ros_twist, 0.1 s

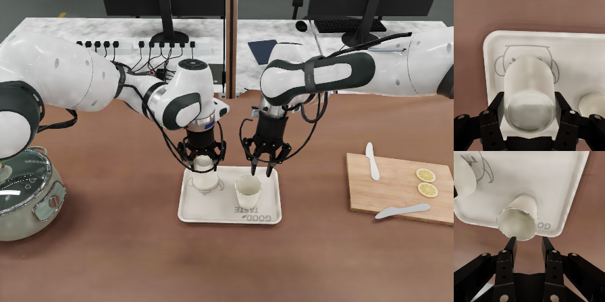R 450 -80 138, -38 16 -91, 3 -98 -19, 39. L 500 85 95, -2 -4 -100, 2 -100 3, 61. Camera -208 6 874, 71 1 -71, 2 -100 0

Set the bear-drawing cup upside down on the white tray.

right_twist: {linear: {x: 0.002, y: -0.003, z: -0.001}, angular: {x: 0.02, y: 0.00, z: 0.00}}
right_gripper: {position: 0.040}
left_twist: {linear: {x: -0.003, y: -0.003, z: 0.003}, angular: {x: 0.00, y: 0.00, z: 0.00}}
left_gripper: {position: 0.021}
